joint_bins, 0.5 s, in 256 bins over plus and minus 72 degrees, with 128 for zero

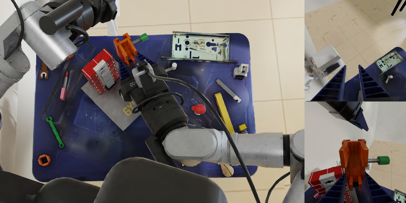R joints -71 -34 95 -113 30 55 15, 397 140 253, 67 71 -21, 72 -69 -4, 38. L joints -33 49 -10 -117 37 76 64, 525 221 310, 75 -17 -64, -24 -97 -2, 29. Camera 138 -1 1166, 18 5 -98, 28 -96 0

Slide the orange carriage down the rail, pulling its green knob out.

141 131 129 143 181 108 154 0 128 128 128 128 128 128 128 74
